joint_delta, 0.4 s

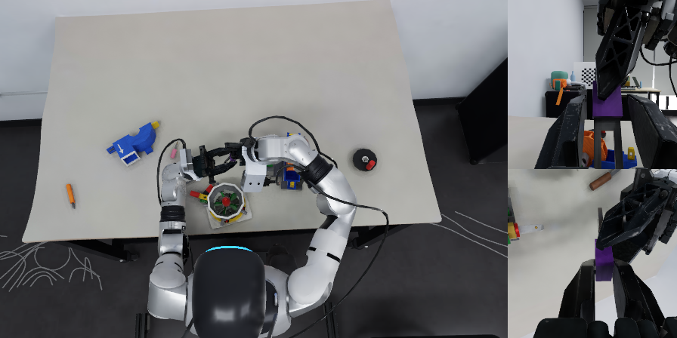R joints -87 -41 53 20 -11 -48 70, 329 8 214, 28 46 -84, -13 89 45, 12. L joints -34 11 5 28 -31 1 -81, 327 18 202, 13 -90 41, -99 -14 0, 31. Camera -10 -36 1051, 34 0 -94, -1 -100 -1

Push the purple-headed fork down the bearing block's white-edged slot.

R500500500499500501501488 L507525519534489483455501
